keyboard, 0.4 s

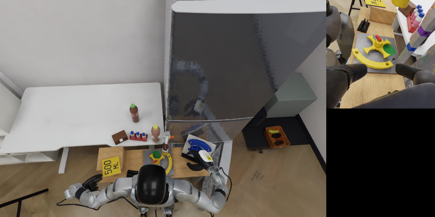R 191 1173 338, -84 53 12, -2 -25 97, 46, tips -18 93 191, -20 152 199, -18 100 111, -38 101 108, -57 105 101. L -388 1264 239, 60 27 76, -22 96 -17, 38, tips 10 93 193, 12 148 197, 12 102 112, 31 108 109, 50 113 101. Camera 1278, 2 85 53, 100 -2 0

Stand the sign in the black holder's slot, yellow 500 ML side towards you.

R> z8 L> d6 f5 w2 i1 q6 l4 x2
